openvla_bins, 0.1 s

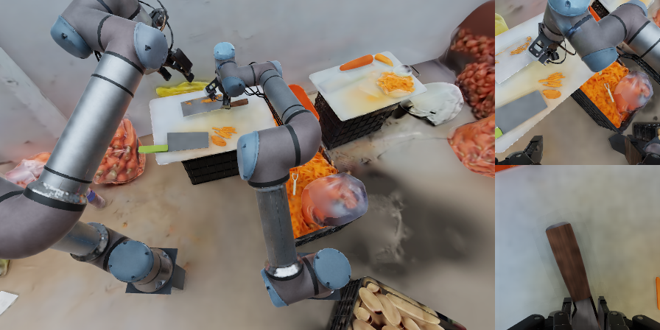R -93 -283 1235, -4 42 91, -5 91 -42, 31. L -198 -253 784, 36 44 82, 85 22 -49, 88. Camera 1441, 1 -48 -88

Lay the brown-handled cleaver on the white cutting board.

128 129 130 128 128 128 0 128 128 128 128 128 128 255
